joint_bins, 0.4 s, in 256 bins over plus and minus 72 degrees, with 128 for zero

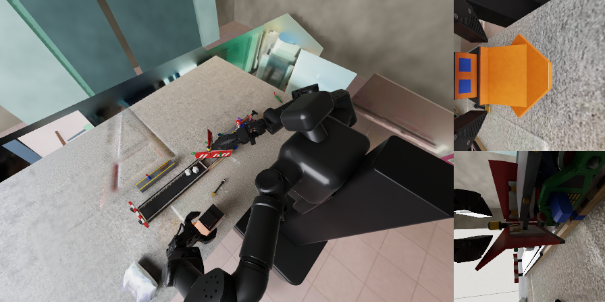R joints -48 -48 80 -123 123 -12 19, 396 112 149, 49 84 -25, -86 50 1, 33. L joints 112 61 68 -103 -152 39 56, 149 420 57, 4 -71 -70, 100 5 1, 106. Camera -38 468 996, 38 -36 -85, -70 -71 -1

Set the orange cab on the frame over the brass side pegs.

128 128 128 128 128 128 128 81 128 130 125 125 124 125 121 248
